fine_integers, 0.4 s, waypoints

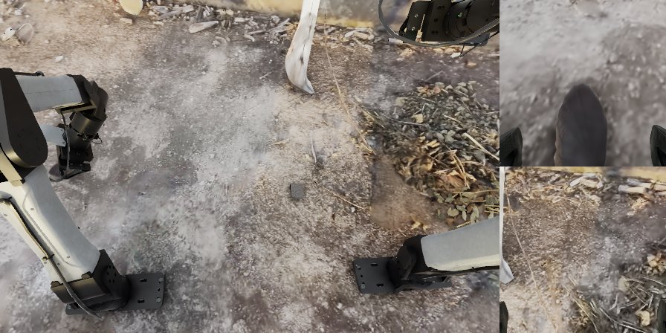R 436 -371 292, 72 -10 -68, -13 -99 0, 98. L 317 494 47, -28 70 -65, 93 37 0, 84. Camera -22 23 617, 46 -2 -89, -6 -100 -1
43595,-37143,29215,28277,-1917,12299,9754,31713,49369,4745,-13262,-19570,-6085,8361

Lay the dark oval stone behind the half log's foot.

43516,-37131,29287,28270,-1911,12310,9782,31097,50271,2535,-13222,-19586,-5892,8342
